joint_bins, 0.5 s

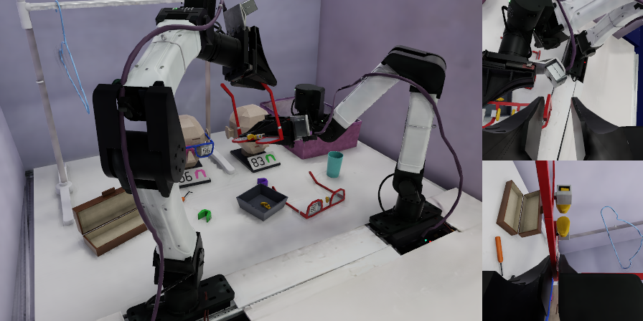R joints 35 94 38 54 -65 -72, 248 38 221, -17 99 0, 33 6 94, 4. L joints -36 73 91 -48 45 -7, 176 32 391, 7 -93 -35, -84 -24 48, 29. Camera -466 417 610, 78 -39 -49, -45 -89 1

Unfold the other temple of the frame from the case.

128 128 128 128 130 128 0 119 125 130 125 121 135 83
